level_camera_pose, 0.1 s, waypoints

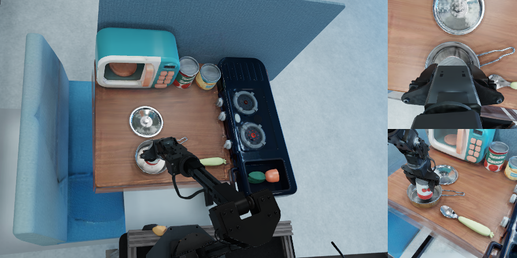R 152 833 286, -9 95 30, 96 0 28, 43. Camera 893, 27 88 39, 96 -30 0
R538708322491595530596500528043

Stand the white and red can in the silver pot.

R538711321491595529596500528052
